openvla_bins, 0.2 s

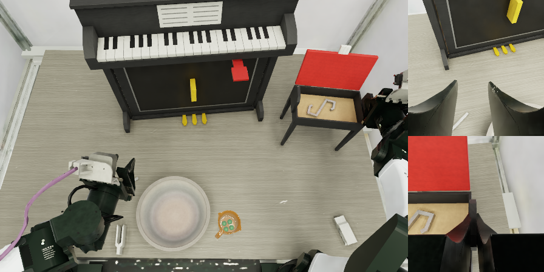R 429 -89 743, 9 -73 68, 99 10 -3, 7. L -181 54 642, 16 -83 54, 99 15 -5, 40. Camera 826, 2 -43 -90

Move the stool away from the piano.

129 131 135 128 128 129 0 128 128 128 128 128 128 117
